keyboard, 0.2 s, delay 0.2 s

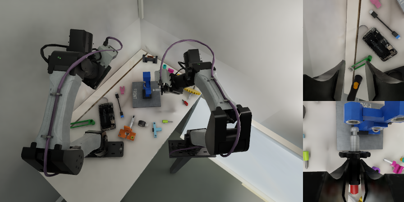R 71 706 431, -72 68 13, -5 -24 97, 17. L -220 593 404, 4 86 51, 79 28 -55, 36. Camera 837, 1 88 47, 100 -1 0

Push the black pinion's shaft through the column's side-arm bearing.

R> a4 f1 s1 x15 L> x1
